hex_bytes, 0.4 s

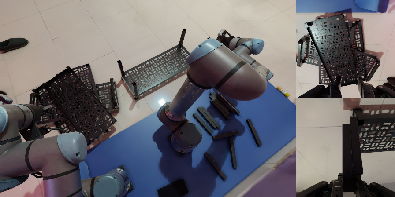R 409 777 750, -48 56 67, -85 -11 -52, 22. L -423 581 190, -25 89 38, -86 -3 -50, 36. Camera 1003, 0 92 40, 100 0 0

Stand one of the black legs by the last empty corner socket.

7E28608B676A93C914FEB800800800800800800957
